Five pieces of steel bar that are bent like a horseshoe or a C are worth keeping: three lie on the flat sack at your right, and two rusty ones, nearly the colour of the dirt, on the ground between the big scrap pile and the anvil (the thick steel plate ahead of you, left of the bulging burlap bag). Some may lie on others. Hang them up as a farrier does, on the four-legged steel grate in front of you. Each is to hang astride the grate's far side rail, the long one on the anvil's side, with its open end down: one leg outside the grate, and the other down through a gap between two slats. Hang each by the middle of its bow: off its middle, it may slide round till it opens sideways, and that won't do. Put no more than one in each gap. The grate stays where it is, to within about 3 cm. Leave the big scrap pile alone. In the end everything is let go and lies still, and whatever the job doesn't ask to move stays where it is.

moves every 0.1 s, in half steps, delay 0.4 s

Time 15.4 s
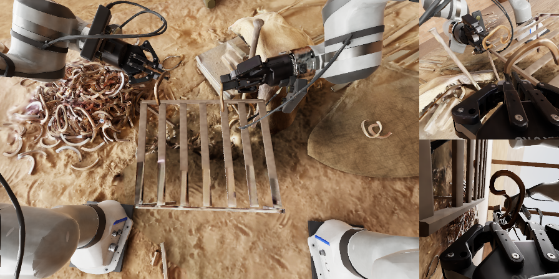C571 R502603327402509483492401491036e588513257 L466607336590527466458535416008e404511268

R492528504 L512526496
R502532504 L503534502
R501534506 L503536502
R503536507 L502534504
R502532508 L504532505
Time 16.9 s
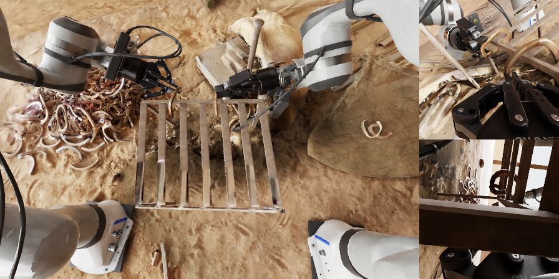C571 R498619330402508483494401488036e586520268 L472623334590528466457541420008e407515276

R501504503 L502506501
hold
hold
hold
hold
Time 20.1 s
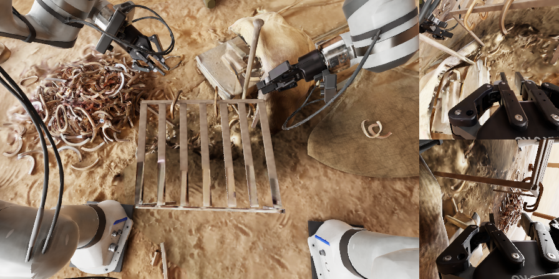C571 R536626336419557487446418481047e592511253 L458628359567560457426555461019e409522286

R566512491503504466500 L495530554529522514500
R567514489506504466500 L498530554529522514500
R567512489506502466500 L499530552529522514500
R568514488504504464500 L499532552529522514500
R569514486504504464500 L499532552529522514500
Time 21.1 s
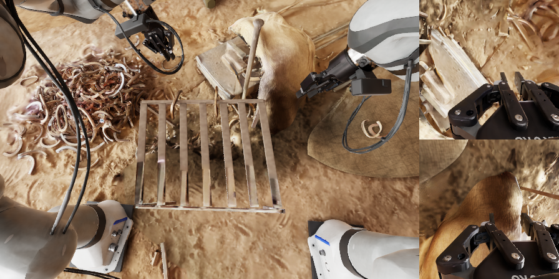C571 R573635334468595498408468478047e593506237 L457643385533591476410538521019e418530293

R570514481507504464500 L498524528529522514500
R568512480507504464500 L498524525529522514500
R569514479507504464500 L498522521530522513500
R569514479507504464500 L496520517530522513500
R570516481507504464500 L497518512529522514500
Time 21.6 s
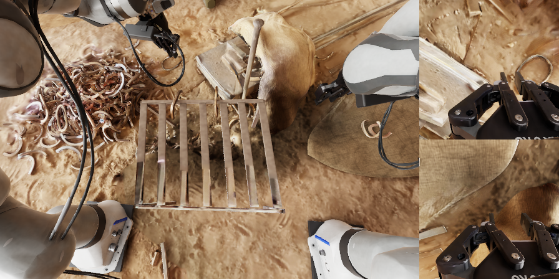C571 R591639331499600503402499479047e594505233 L457649395518598495414519548019e422531293

R567516479506504473500 L499516509526518512500
R563516482506504480500 L499514509524516511500
R557516483504504491500 L496510507516510505500
R551516481 L498506503508504503500
R544514484
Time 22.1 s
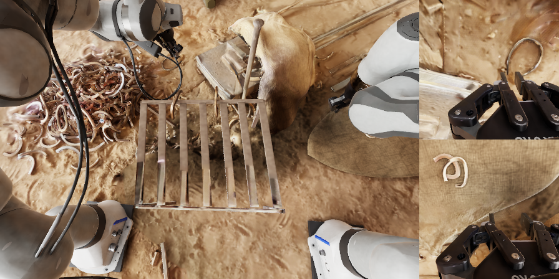C571 R608643327529595508406530482047e594505232 L457655399508598517425495565019e426530291

R542512484
R536514485
R532514488
R528514490502504501500
R525512490
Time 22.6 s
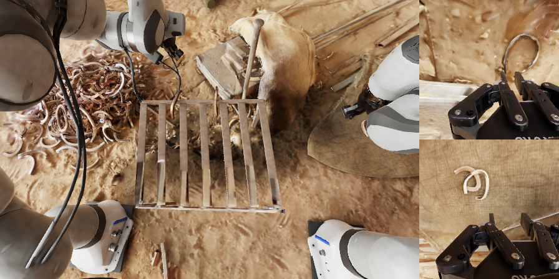C571 R621647323533594509407534483047e596506233 L456657399506597523428488568019e427530290

R514508493
R512508493
R511508495
R514508493
R512508496
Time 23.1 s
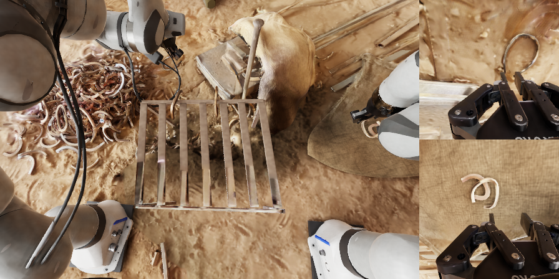C571 R628650321532594510407533484047e598506236 L456657400506597523428488568019e427530291

R509510497
R508510498
R507508500
R504504501
hold
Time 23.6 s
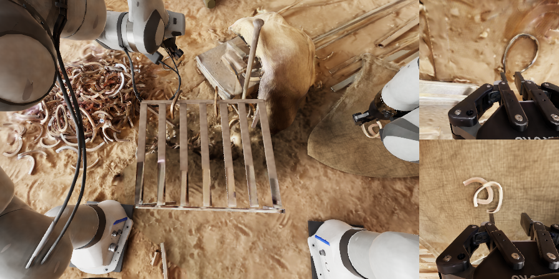C571 R630653320532594509407533484047e600506238 L456657400506597523428488568019e427530291

hold
hold
hold
hold
R504502493501502498475 L496506495500502500505
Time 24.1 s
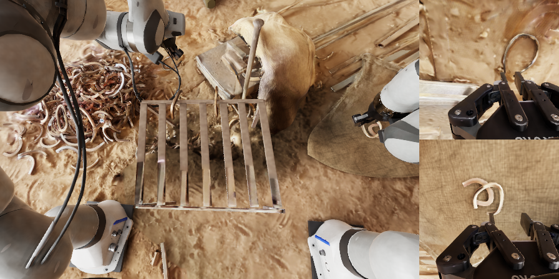C571 R631654320532594510407533484047e601507240 L456657400506597523428488568019e427530291

R509506487501502498475 L494510491500502500505
R512518482500502500478 L491522492503502499500
R512524486501502503488 L493528496504504498500
R513530492 L497532498
R512528496498502503500 L496530502504504498500
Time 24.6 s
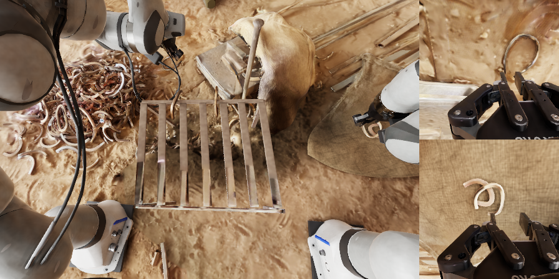C571 R632655319533594509407534486034e601507240 L456658399506597523429488569025e427531291

R510526499 L501522506
R505522503 L502520504
R502514504 L501514503
R505512503 L501510506
R505512503 L502510504
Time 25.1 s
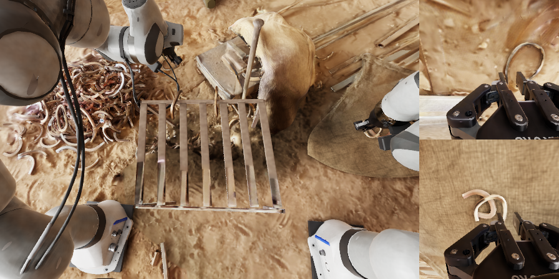C571 R635661316531595508406532487022e604509244 L455665399508596526430486570025e427533293

R503512502 L502510504
R502510501 L502508504
R502506501 L502506504
R502508501 L501506503
R503508502 L501506503
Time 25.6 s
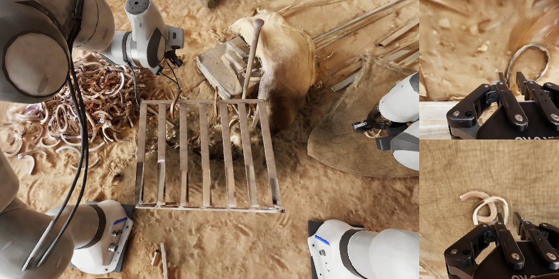C571 R636664316531595508406532487022e606510248 L455668399508596526430486571025e427535295

R503506502 L501504503
R502506501 L501504503
R499504502
hold
hold
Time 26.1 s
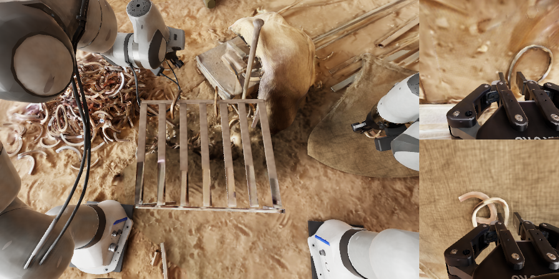C571 R637666316531595508406532487022e607511250 L455670400508596526430486570025e427536296

hold
R499504502500500500478 L502500501500500500476
R499506502500500500478 L500500500500500500476
R500506500500500500482 L500500500500500500478
R503502499500500500490 L500500500500500500488
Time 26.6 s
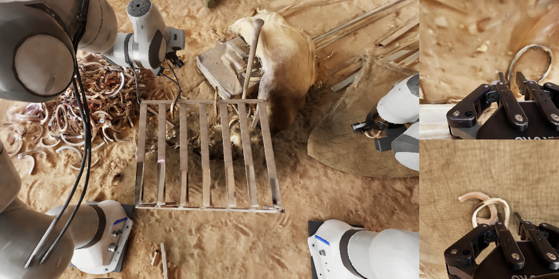C571 R637666316531595508406532487022e607511251 L455670400508596526430486571025e427537296

R503502499499500502491 L500498500500500500495
R503502499500500500491
R501488498 L500486500
R499476497 L499472497
R481438497498504503491 L496446488491492499496
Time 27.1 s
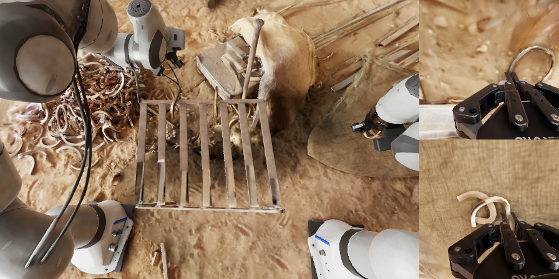C571 R636667317531595508406532487010e607511250 L455670400508596526430487571005e427536296

R462412496497506505491 L493430478482484498496
R447412496494506508491 L493436478477480499496
R446434495494508508491 L495456482478482497496
R450454500493510510491 L496474485479482498496
R443448503492512512491 L494466479478478497496
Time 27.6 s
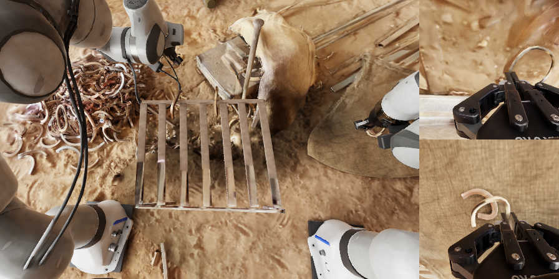C571 R634657317529595507405530489010e604509243 L455661398508597522426491567005e426533294

R434440502493512514491 L490452472472476498496
R430444501492512516491 L489446466471474497496
R434452502493514514491 L488450468471474497496
R437458504493514514491 L489456466471474497496
R436458503493514514491 L490456465471472497496
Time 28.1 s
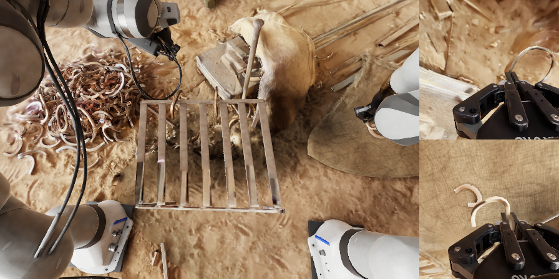C571 R620642318521598500402521497010e595505228 L453651393508600502415506552005e424529290

R435458500492514516491 L487454462471472497496
R436460503492514516491 L487456462471474497496
R435462505493514514491 L488458461471474497496
R435462505493514514491 L488458461472474498496
R433464504493514514491 L488460461472474498496
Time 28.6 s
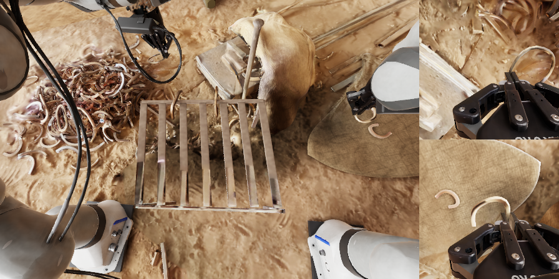C571 R604631319508599492401509509010e593505222 L450639384513597479405519526005e421527289

R436464503493514514491 L487458458471474497496
R433466504493512514491 L487458458472474496496
R430466504492512516491 L487460458472472496496
R432466505492514516491 L488462456471472497496
R435466505493514514491 L489462455471474497496
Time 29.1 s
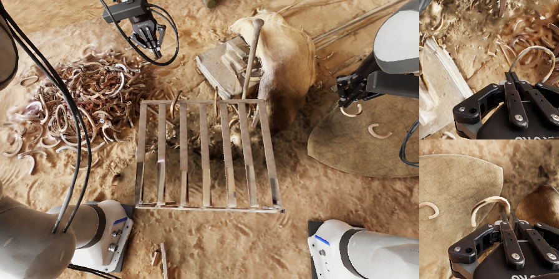C571 R588622321494599486403498522010e593505222 L448629374523588459403524497005e417526290

R432468505495514516491 L489464455472474498496
R430466504495514516491 L489462455472472498496
R430468504493514514491 L489462452471472497496
R430468504493512514491 L489464452472474496496
R428470503492512516491 L492466451472474496496
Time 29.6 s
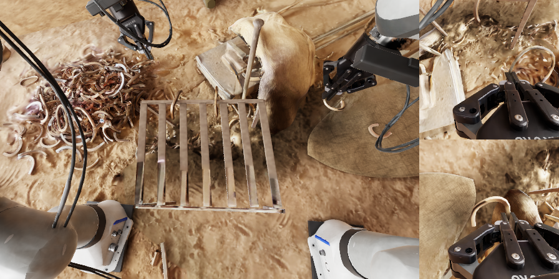C571 R572614323480596482407487535010e592505223 L445619363538575445408522467005e413525289

R431470502492514516491 L493466452471472497496
R430470504493514514491 L493468452471472497496
R429470506495514516491 L493470452471474497496
R428472503495512516491 L497474455472474496496
R431472502493512514491 L502476458471472497496
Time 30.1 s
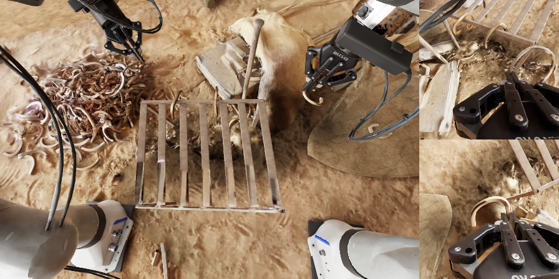C571 R555607324465591479415479548010e592505225 L443610352554558439420513441005e408521286

R428474503493514514491 L504480462472472498496
R426474504493514514491 L505482463472474498496
R431478502495514516491 L508484467471474497496
R433478504495514516491 L507488468472472496496
R440482504495514516491 L509494472472472496496
